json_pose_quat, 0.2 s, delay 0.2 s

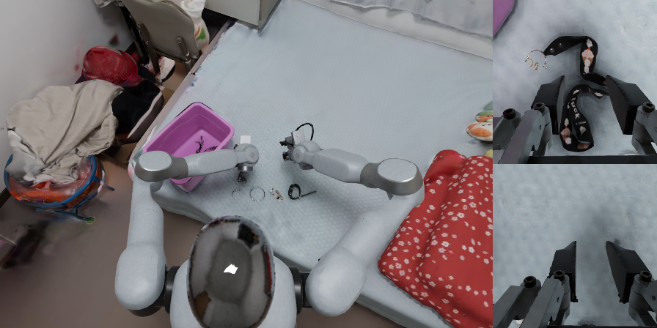R 587 -223 113, 41 8 -91, 23 -97 2, 28. L 568 -25 62, 34 0 -94, 0 -100 0, 40. Camera -29 -13 1337, 42 -2 -91, 1 -100 2
{"right": {"position": [0.587, -0.223, 0.113], "rotation": [0.015, -0.970, -0.115, -0.215], "gripper": 0.028}, "left": {"position": [0.568, -0.025, 0.062], "rotation": [0.002, 0.985, -0.002, 0.172], "gripper": 0.040}}

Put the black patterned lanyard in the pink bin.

{"right": {"gripper": 0.029}, "left": {"position": [0.577, -0.030, 0.037], "rotation": [0.001, 0.985, -0.003, 0.173]}}
